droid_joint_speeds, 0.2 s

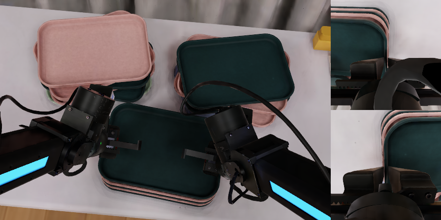R joints 24 94 42 -19 7 35, 295 -130 78, 35 4 -94, 18 98 11, 6. L joints -26 102 47 -8 -2 -16, 339 97 77, 41 -17 -90, 18 98 -10, 6. Camera 0 1 898, 44 -2 -90, 1 -100 3

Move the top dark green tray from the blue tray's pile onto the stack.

[-0.01, 0.15, -0.02, 0.13, 0.01, -0.05, 1.00, 0.01, 0.13, -0.03, 0.12, 0.01, -0.03, 1.00]
